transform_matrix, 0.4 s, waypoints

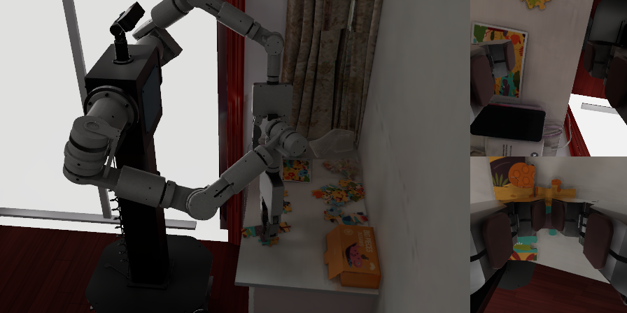R 517 -197 14, -1 0 -100, 28 -96 0, 21. L 500 182 121, 2 -20 -98, -99 -13 1, 102. Camera 539 -1560 1284, -9 82 -56, 99 10 0
right matrix: 0.961 0.277 -0.006 0.517 0.277 -0.961 -0.001 -0.197 -0.006 -0.001 -1.000 0.014; gripper: 0.021
left matrix: 0.132 -0.991 0.019 0.500 -0.971 -0.133 -0.199 0.182 0.200 0.008 -0.980 0.121; gripper: 0.102

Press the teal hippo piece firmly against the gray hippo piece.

right matrix: 0.961 0.276 -0.004 0.515 0.275 -0.961 -0.004 -0.198 -0.005 0.002 -1.000 0.008; gripper: 0.025
left matrix: 0.130 -0.991 0.022 0.502 -0.971 -0.132 -0.201 0.180 0.202 0.004 -0.979 0.123; gripper: 0.101
